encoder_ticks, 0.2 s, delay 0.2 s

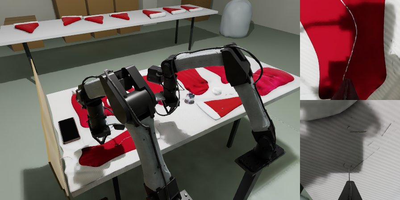R joints 30 124 103 -70 0 -42, 357 -25 80, -2 -1 -100, 95 -31 -1, 0. L joints 11 115 84 -61 -1 106, 357 303 60, -3 0 -100, -100 9 3, 0. Camera -230 419 659, 71 -41 -57, -50 -86 0
2388,3457,3220,1248,2051,1570,0,2176,3354,3008,1349,2042,3258,0

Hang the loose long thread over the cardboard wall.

2388,3457,3220,1248,2051,1570,0,2188,3343,3146,1255,2055,3217,0
